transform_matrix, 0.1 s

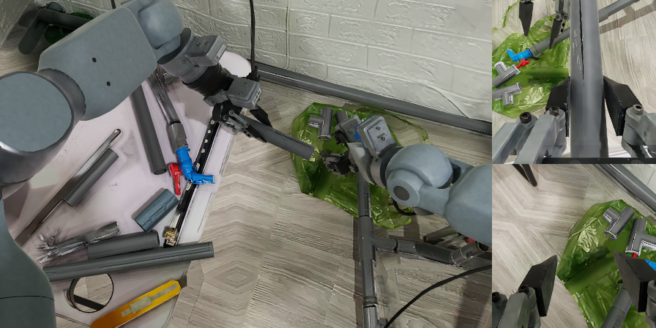R 537 -198 219, 55 22 -80, 46 -89 7, 53. L 534 -51 331, -32 -59 -75, -85 53 -6, 28. Camera 105 31 1196, 39 -4 -92, -11 -99 0
right matrix: 0.698 0.457 0.552 0.537 0.407 -0.887 0.219 -0.198 0.589 0.072 -0.805 0.219; gripper: 0.053
left matrix: -0.428 -0.846 -0.317 0.534 -0.612 0.530 -0.587 -0.051 0.665 -0.057 -0.745 0.331; gripper: 0.028

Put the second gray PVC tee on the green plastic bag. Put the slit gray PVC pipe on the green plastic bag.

right matrix: 0.650 0.568 0.505 0.515 0.499 -0.820 0.280 -0.191 0.573 0.070 -0.816 0.245; gripper: 0.054
left matrix: -0.431 -0.843 -0.322 0.526 -0.616 0.536 -0.578 -0.060 0.660 -0.051 -0.750 0.328; gripper: 0.000
